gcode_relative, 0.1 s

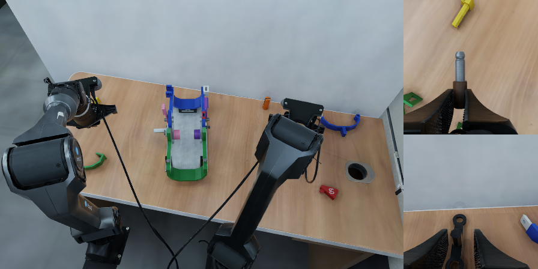R 485 -297 34, 87 -8 -49, -9 -100 1, 29. L 281 293 100, 32 17 -93, 47 -88 1, 14. Camera -178 -117 807, 56 11 -82, 20 -98 1

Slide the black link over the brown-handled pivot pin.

T1 G91 G1 X2.8 Y-0.1 Z-1.2 A0.0 B0.0 C0.0 S29.1
T2 G91 G1 X0.0 Y0.0 Z0.0 A0.0 B0.0 C0.0 S0.0
